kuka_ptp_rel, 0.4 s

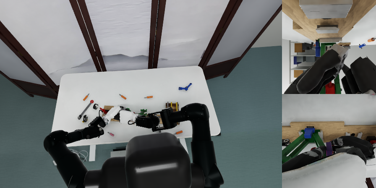R joints 93 -4 -19 92 -114 7 -15, 362 83 119, 26 -2 -96, 13 99 1, 9, tips -18 145 183, -14 175 188, -25 143 149, -46 148 144, -68 151 138. L joints -62 34 18 -84 46 29 -8, 411 81 64, -10 -92 -37, 99 -12 3, 13, tips 45 124 189, 46 178 195, 49 130 149, 69 135 140, 89 138 130. Camera -7 12 1143, 47 -3 -88, -7 -100 0

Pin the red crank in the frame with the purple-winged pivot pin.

R: PTP_REL {A1 -0.04, A2 0.01, A3 -0.11, A4 0.02, A5 -0.09, A6 -0.10, A7 0.08}
R: GRIP(24.8)
L: GRIP(19.0)
